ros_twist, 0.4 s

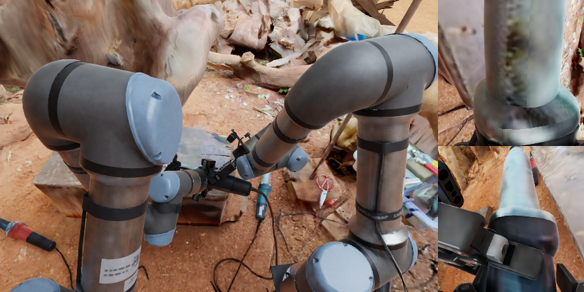R 388 -85 143, -28 81 -52, 67 -22 -71, 74. L 396 -87 139, 52 -50 -69, 64 -31 70, 76. Camera -113 1 886, 66 -13 -74, -13 -99 6

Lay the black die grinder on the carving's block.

right_twist: {linear: {x: 0.000, y: 0.000, z: 0.000}, angular: {x: 0.00, y: 0.00, z: 0.00}}
right_gripper: {position: 0.088}
left_twist: {linear: {x: 0.000, y: 0.000, z: 0.000}, angular: {x: 0.00, y: 0.00, z: 0.00}}
left_gripper: {position: 0.036}
